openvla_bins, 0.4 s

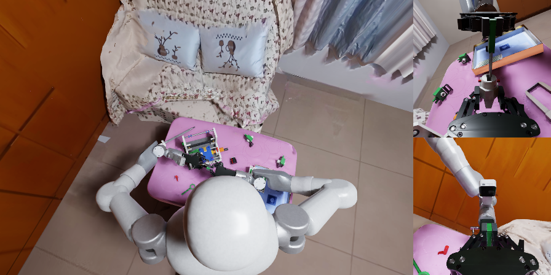R 11 152 1015, -96 -27 -4, 27 -96 -6, 7. L -6 140 1111, 96 27 4, -27 96 7, 28. Camera 1262, -2 -37 -93

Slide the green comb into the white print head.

128 127 132 128 130 131 0 128 128 128 128 128 128 0
